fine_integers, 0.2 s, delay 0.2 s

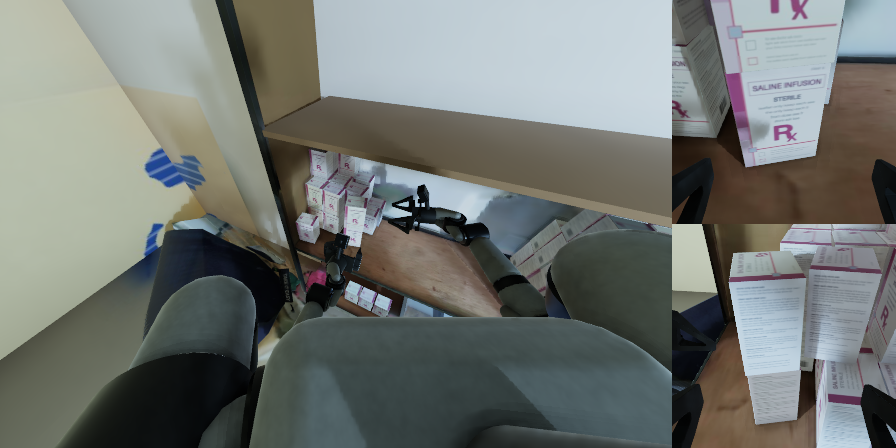R 563 -145 197, 33 92 -21, 94 -34 0, 89. L 495 15 86, 88 -40 -26, -41 -91 1, 89. Base. Camera 65 62 657, 69 0 -72, 0 -100 0
56287,-14491,19731,-16389,-11543,-13270,8924,49508,1534,8644,22520,-4769,17293,8939,0,0,0

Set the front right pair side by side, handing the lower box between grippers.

56288,-14488,19729,-16394,-11542,-13267,8924,49513,1537,8653,22516,-4760,17309,8919,1317,-352,100
